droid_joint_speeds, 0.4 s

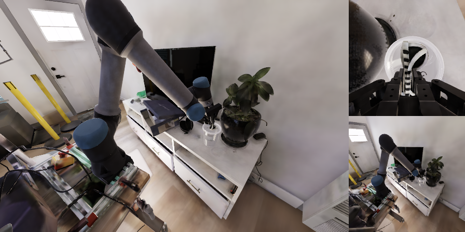R joints -231 -64 117 -161 -88 85, 488 -372 690, 22 -23 -95, -67 67 -32, 12. Camera -124 -470 1128, 72 44 -54, 48 -87 -7

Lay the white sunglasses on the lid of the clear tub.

[0.00, 0.02, 0.00, -0.02, 0.00, 0.00, 1.00]
